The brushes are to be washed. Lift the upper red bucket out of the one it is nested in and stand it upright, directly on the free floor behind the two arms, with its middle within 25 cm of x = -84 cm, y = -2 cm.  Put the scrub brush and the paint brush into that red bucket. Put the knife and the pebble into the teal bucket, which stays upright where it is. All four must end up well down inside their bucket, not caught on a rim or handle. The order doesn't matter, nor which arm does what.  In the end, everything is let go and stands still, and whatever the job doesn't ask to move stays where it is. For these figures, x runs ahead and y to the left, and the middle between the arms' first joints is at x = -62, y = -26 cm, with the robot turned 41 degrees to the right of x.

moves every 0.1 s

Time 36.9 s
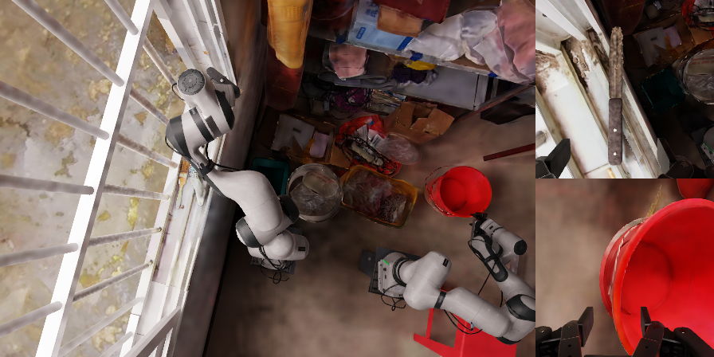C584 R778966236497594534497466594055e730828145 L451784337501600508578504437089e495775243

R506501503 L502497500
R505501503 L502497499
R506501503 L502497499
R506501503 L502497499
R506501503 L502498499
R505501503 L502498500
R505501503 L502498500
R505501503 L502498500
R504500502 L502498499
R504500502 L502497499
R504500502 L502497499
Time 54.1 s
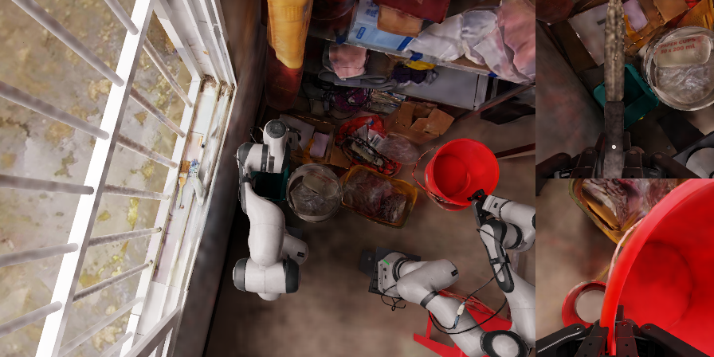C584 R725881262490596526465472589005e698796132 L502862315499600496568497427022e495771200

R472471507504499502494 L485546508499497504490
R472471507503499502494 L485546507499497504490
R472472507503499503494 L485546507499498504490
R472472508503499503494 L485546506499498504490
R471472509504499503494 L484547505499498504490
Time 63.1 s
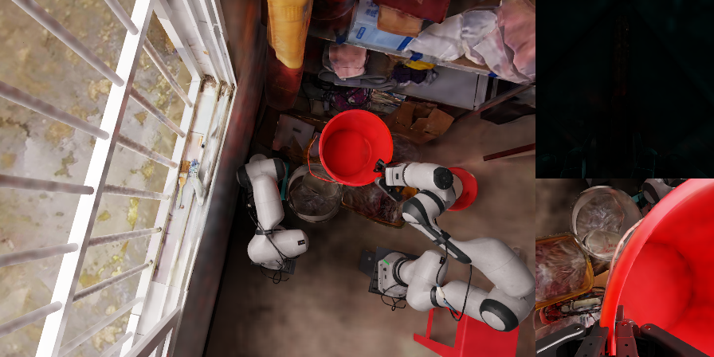C584 R606839291473594519427467560005e689775177 L487999295501600499562499421043e488860293

L501421494
L502417492
L502409490
L501426490
L501422490
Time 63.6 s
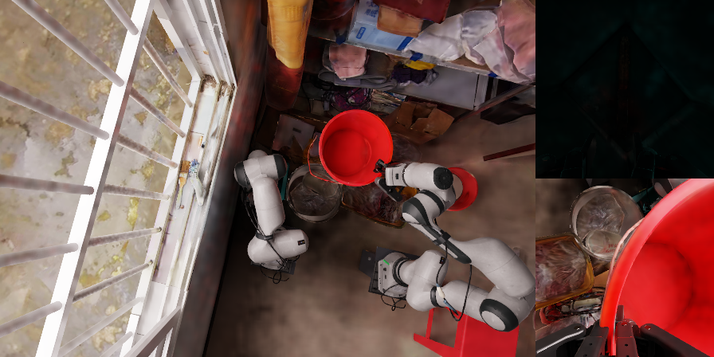C584 R606839291473594519427467560005e689775177 L488999296501600500562500421043e488837292

L501418489
L501410489
L501427489
L501422489498499501500
L502419489
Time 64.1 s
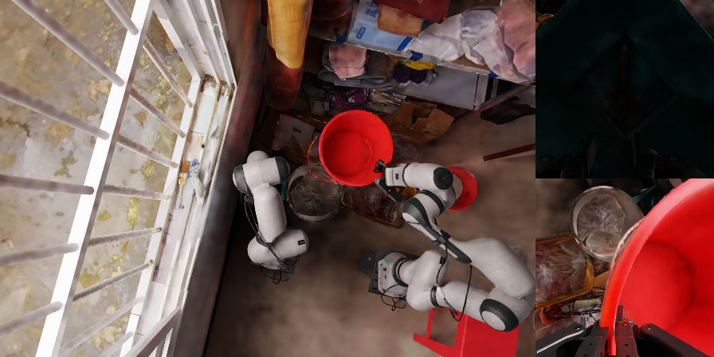C584 R606839291473594519427467560005e689775177 L488983296501600499562499421043e490813284

L502411491498497501500
L502427491498497501500
L502423492499495501500
L504420493499493501500
L505413495499491501500
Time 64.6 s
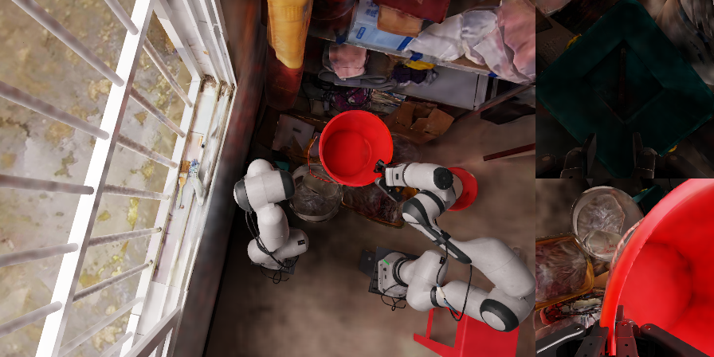C584 R606839291473594519427467560005e689775177 L487963296501600497563497422043e493792270

L506429495500491501500
L509426496500491501500
L512423496500490500500
L514417499500489500500
L516410503501488499500
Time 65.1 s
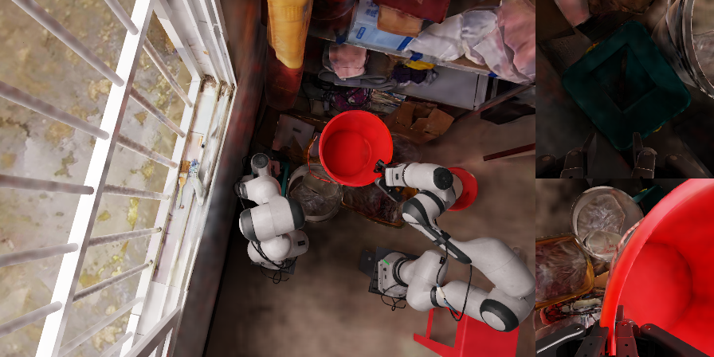C584 R606839291473594519427467560005e689775177 L487935299500600494569496427043e500774241

L515431499502490499500
L514431499502491499500
L514431499501491499500
L514424499501490499500
L514415503501490500500e519502423
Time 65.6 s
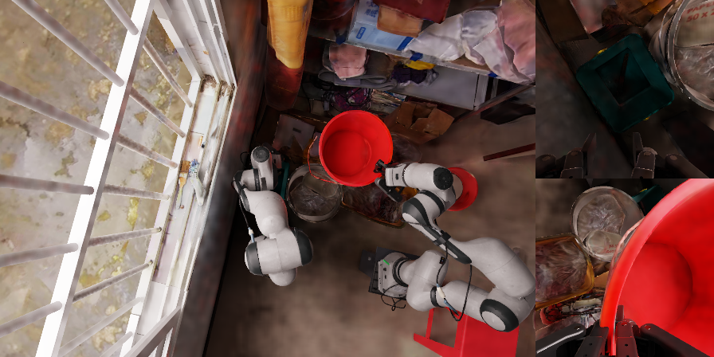C584 R606839291473594519427467560005e689775177 L488910301499600493574496433043e505769215

L513411504502490500500e519506427
L513411502502489500500
L511413500502489500505
L511415498502489500505
L511416496503490500500
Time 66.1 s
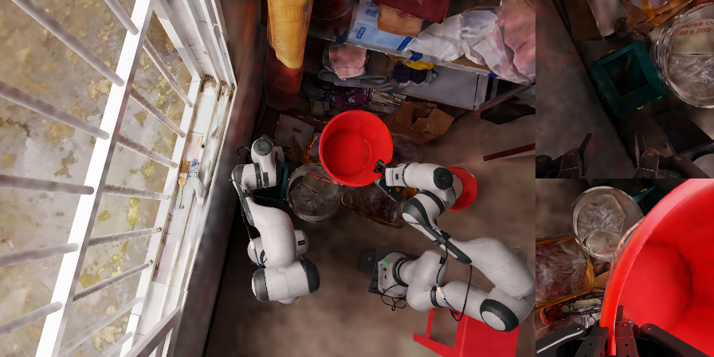C584 R606839291473594519427467560005e689775177 L489878301497600493581499441048e510772194

L512417496503490500500
L513418494503490500500
L514418493503491500500
L514418492503491500500
L514419491503491500500
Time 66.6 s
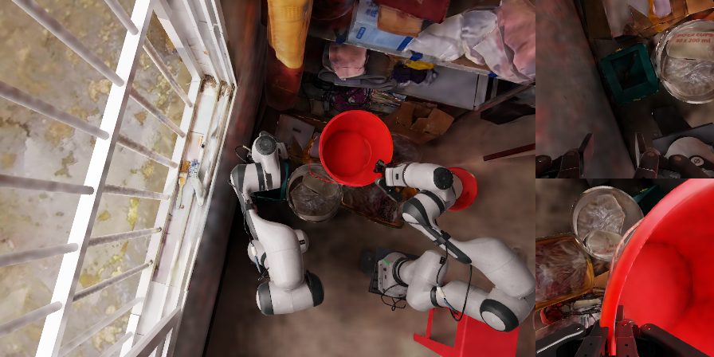C584 R606839291473594519427467560005e689775177 L489848298494600495586503449048e513775183

L513419491503491500500
L512419490503491500500
L510420490503491500500
L509420490504491500500
L504420490504490500500e497497505
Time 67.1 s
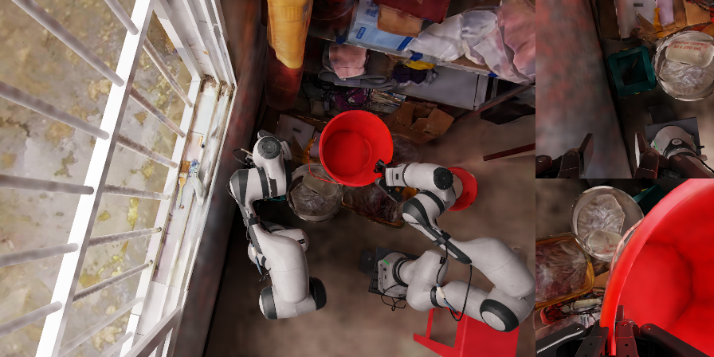C584 R606839291473594519427467560005e689775177 L490818293492600498590507458048e515777180

L500420490505489501500e496496509
L490422489505487502500
L481423489505486502500
L470431489505483501506
L461438490504481501506
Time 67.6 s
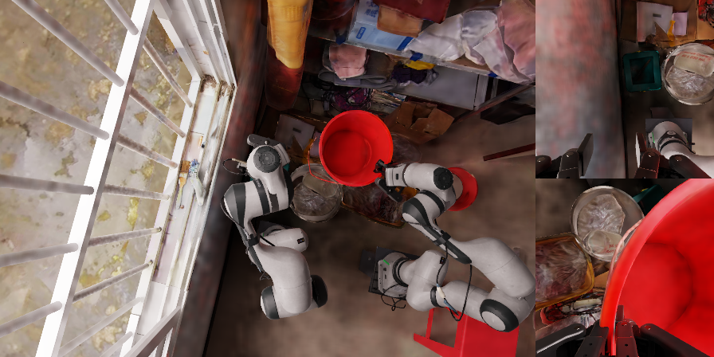C584 R606839291473594519427467560005e689775177 L485793285488599503595512472049e516776181

L458452493503481500506
L458464496502483500500
L460472498502484500500
L460479498502484500500
L459483497502484500500
